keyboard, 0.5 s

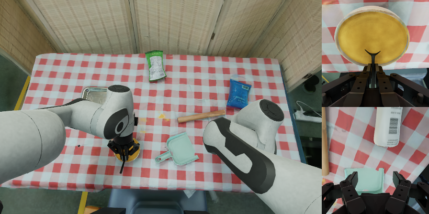R 216 756 145, -21 98 -7, 39 1 -92, 65. L -148 800 97, -5 84 -55, 99 0 -10, 6. Camera 878, 0 93 37, 100 -1 0

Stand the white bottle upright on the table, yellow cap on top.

R> d125 f5 w25 k4 e2 j8 z15 L> d48 r45 w10 i7 e3 l2 x6
